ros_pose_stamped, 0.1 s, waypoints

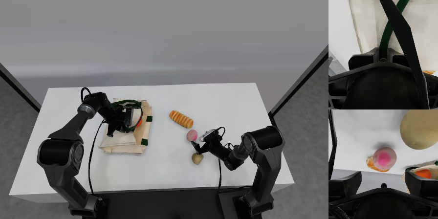R 316 -159 93, 70 43 -57, -53 85 1, 88. L 328 217 188, -3 -25 -97, 97 -25 4, 15. Camera -85 32 987, 54 -1 -84, -2 -100 0
right_pose: {position: {x: 0.3159, y: -0.1594, z: 0.0934}, orientation: {x: -0.241, y: 0.853, z: 0.129, w: 0.445}}
right_gripper: {position: 0.0881}
left_pose: {position: {x: 0.3279, y: 0.2167, z: 0.1884}, orientation: {x: 0.785, y: 0.606, z: -0.089, w: 0.091}}
left_gripper: {position: 0.0150}

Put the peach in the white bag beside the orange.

right_pose: {position: {x: 0.3159, y: -0.1574, z: 0.0914}, orientation: {x: -0.246, y: 0.852, z: 0.132, w: 0.444}}
right_gripper: {position: 0.0874}
left_pose: {position: {x: 0.3277, y: 0.2167, z: 0.1887}, orientation: {x: 0.783, y: 0.609, z: -0.086, w: 0.091}}
left_gripper: {position: 0.0000}
